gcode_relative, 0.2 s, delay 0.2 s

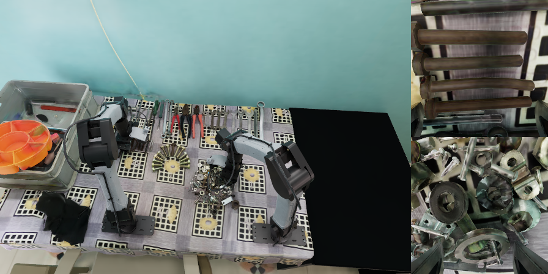R 211 -98 30, -21 5 -98, 94 -26 -21, 61. L 362 363 21, -1 0 -100, -100 7 1, 98. Camera -179 -10 977, 53 2 -85, 6 -100 1

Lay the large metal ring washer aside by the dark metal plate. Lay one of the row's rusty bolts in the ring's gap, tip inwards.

T1 G91 G1 X-0.6 Y0.0 Z-0.7 A0.0 B0.0 C0.0 S61.2
T2 G91 G1 X0.2 Y-0.4 Z0.0 A-0.1 B0.0 C-0.4 S98.2
